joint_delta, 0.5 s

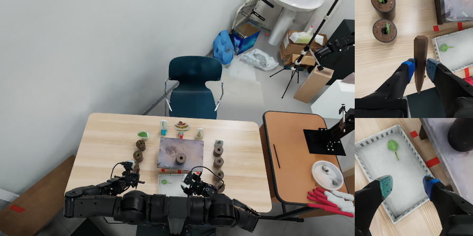R joints 0 45 -52 102 15 8 -17, 204 -39 101, 41 60 -68, 88 -46 12, 43. L joints 11 -93 44 117 -88 10 1, 208 218 161, 51 -29 -81, -20 -96 21, 17. Camera -124 15 1309, 52 0 -85, 4 -100 2

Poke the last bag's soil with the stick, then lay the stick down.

R510469495514476518427499 L463522514458493502552483
